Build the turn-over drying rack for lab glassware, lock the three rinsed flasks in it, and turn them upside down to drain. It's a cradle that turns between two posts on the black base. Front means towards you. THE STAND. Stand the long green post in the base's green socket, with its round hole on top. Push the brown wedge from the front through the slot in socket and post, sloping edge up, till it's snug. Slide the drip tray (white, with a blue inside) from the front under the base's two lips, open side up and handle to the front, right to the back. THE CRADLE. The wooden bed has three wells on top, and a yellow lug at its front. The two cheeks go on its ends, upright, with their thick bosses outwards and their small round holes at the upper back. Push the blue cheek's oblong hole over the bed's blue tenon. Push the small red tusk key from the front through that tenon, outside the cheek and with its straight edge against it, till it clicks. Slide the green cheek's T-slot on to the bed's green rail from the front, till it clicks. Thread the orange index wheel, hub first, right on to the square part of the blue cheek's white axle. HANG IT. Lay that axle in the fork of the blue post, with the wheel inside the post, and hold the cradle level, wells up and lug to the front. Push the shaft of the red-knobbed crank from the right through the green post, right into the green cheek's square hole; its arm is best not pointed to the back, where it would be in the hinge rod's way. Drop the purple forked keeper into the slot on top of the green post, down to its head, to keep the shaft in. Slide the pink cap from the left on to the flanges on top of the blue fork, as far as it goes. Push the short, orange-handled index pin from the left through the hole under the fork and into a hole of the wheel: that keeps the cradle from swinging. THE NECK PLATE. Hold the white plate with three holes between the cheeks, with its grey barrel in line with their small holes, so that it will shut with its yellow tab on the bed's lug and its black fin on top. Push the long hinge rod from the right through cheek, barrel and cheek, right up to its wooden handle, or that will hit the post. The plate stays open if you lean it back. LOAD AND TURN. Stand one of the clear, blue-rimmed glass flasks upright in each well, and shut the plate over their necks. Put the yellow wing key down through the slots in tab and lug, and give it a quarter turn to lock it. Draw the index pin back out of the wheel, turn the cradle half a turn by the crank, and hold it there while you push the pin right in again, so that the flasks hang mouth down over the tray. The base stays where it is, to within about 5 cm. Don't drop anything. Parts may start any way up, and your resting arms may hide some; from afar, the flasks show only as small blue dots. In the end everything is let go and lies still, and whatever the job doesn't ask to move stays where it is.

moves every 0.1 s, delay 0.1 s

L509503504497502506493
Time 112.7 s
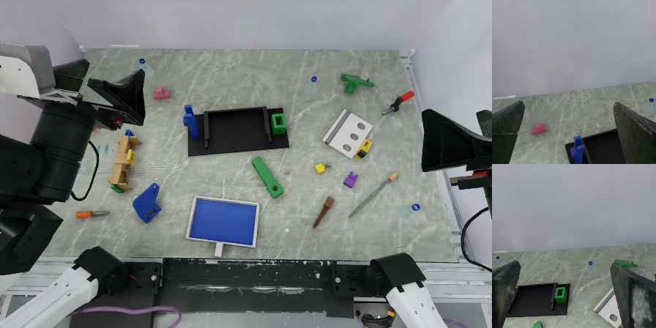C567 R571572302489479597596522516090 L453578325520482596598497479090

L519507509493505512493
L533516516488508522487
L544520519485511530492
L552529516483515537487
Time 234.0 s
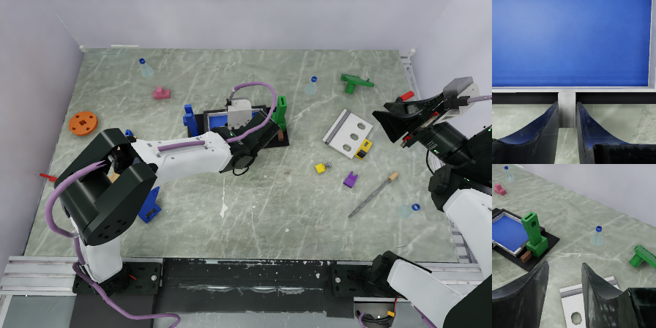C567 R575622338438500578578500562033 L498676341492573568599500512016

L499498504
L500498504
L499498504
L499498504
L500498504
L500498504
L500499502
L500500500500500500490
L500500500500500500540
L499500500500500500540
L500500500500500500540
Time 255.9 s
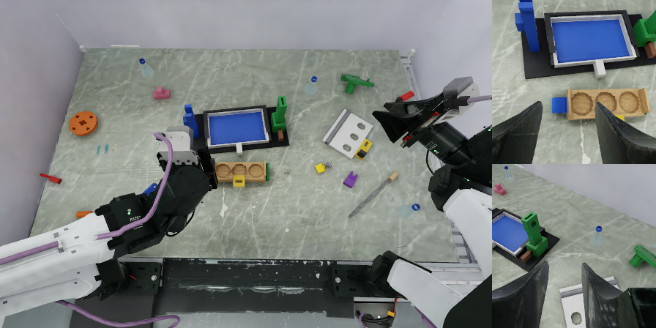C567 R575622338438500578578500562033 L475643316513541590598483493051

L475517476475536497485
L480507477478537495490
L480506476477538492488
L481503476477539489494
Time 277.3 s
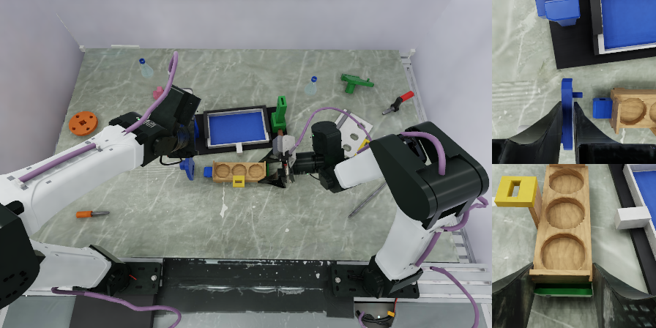C567 R511675320403525501501499600052 L466660331502585553600498500010

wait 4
L504503501499500500491
L506505501
L510507501498500501491
L512509502
L510508503
L509506505498500501491
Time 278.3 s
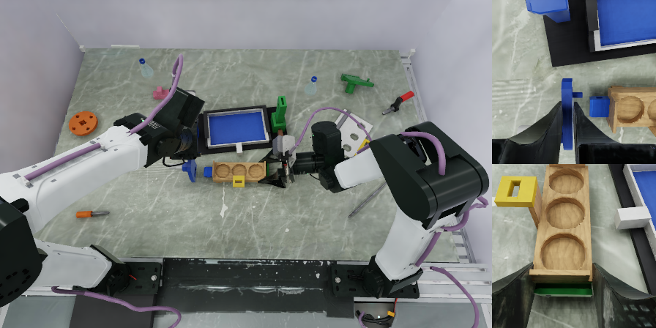C567 R511676320403525501501499600052 L467662330502586551600499499010

L509503507
L510502508
L512503507
L512503507500499500491
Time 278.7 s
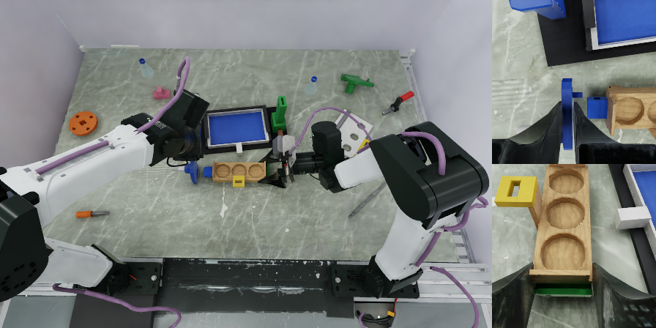C567 R511676320403525501501499600052 L468664329501587550600499499010

L512502508
L509500509
L507499509
L505498508
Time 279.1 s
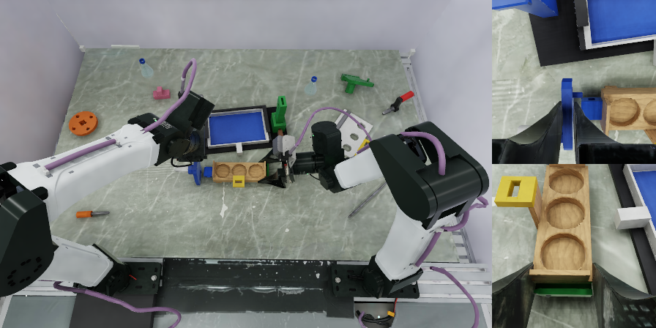C567 R511676320403525501501499600052 L470665329502587549600499499010

L505498508
L505498508
L505498508
L504498508
L504498508
L504499507
L504499507
L504499507
L504499507
L504499507
L504499506
L503499505
L501499502
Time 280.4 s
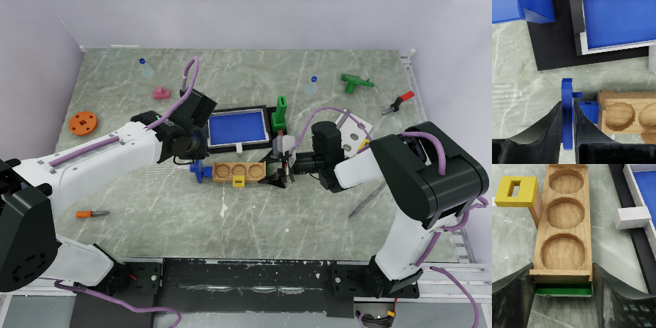C567 R511676320403525501501499600052 L471665331501587549600499499010

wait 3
L501499501
L503498501
L505498501
L505499501500500501491
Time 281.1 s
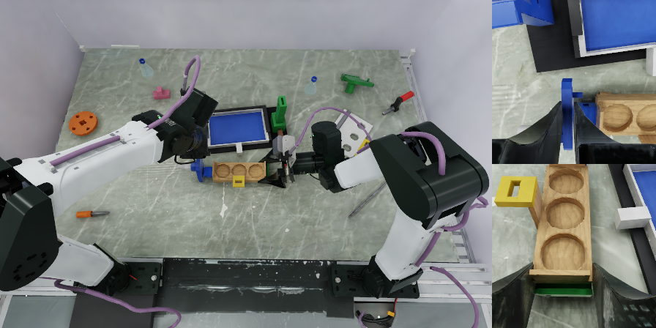C567 R511676320403525501501499600052 L472664331501586550600499500010

L504501499
L505501499
L506500499
L507499500
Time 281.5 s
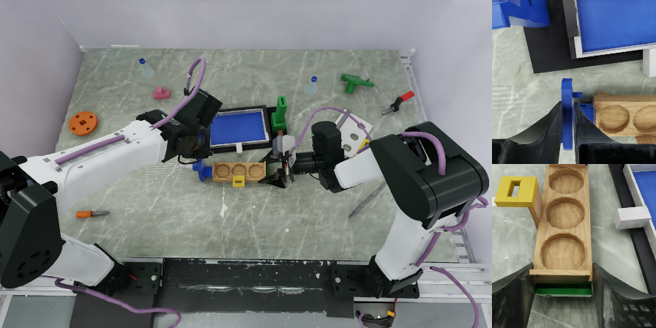C567 R511676320403525501501499600052 L473664331500586550600500499010

L506499500
L503499501
hold
hold
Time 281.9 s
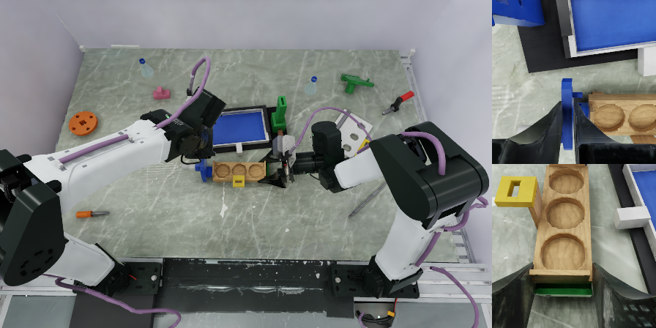C567 R511676320403525501501499600052 L475665331500587550600500499010

hold
L504499500
L508498500501500499491
L508498500
L508498500
L509499501
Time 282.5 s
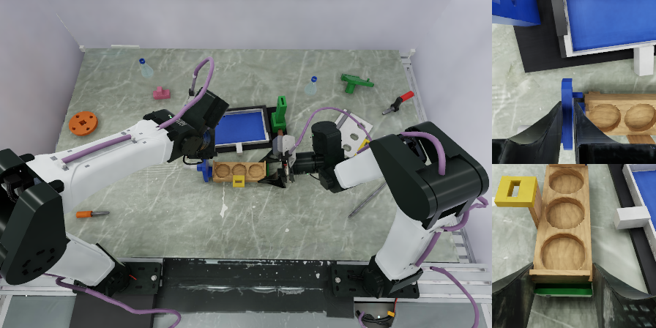C567 R511676320403525501501499600052 L476664331500586550600500499010

L510499501
L510499500
L509499500
L507499500
